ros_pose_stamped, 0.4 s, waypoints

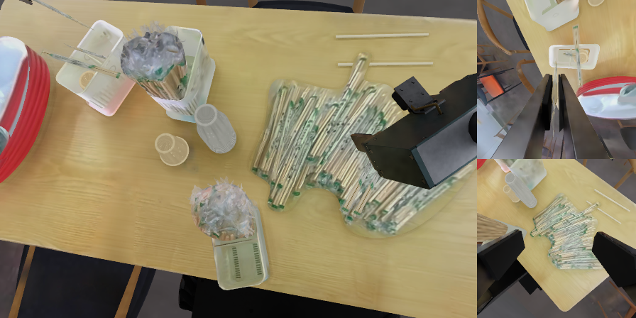R 463 -124 277, 28 39 -88, 67 -74 -12, 80. L 609 434 314, 24 -12 -96, -89 38 -26, 5. Camera 277 -33 788, 22 18 -96, 15 -98 -15
right_pose: {position: {x: 0.4635, y: -0.1244, z: 0.2770}, orientation: {x: -0.909, y: -0.336, z: -0.204, w: 0.139}}
right_gripper: {position: 0.0800}
left_pose: {position: {x: 0.6092, y: 0.4339, z: 0.3136}, orientation: {x: -0.544, y: 0.829, z: -0.116, w: 0.067}}
left_gripper: {position: 0.0055}

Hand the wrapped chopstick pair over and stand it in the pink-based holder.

right_pose: {position: {x: 0.4655, y: -0.1301, z: 0.2765}, orientation: {x: -0.909, y: -0.336, z: -0.203, w: 0.139}}
left_pose: {position: {x: 0.6093, y: 0.4361, z: 0.3003}, orientation: {x: -0.540, y: 0.831, z: -0.117, w: 0.070}}
left_gripper: {position: 0.0009}
